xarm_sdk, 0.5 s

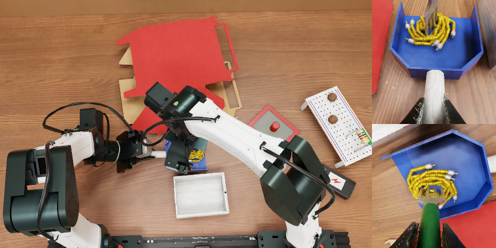R 266 18 100, 3 -7 -100, 33 94 -6, 17. L 250 131 40, 6 -80 -59, -100 -8 1, 18. Camera 29 36 910, 33 -1 -94, -3 -100 0
right.set_servo_cartesian([266.1, 17.9, 100.0, -176.6, 2.7, 161.0])
right.set_gripper_position(149)
left.set_servo_cartesian([250.1, 131.4, 39.8, 179.3, -53.7, -85.0])
left.set_gripper_position(158)

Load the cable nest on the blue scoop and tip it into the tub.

right.set_servo_cartesian([251.3, 25.2, 142.4, -183.2, 1.7, 163.2])
right.set_gripper_position(0)
left.set_servo_cartesian([250.2, 131.4, 39.8, 179.1, -53.7, -84.8])
left.set_gripper_position(0)
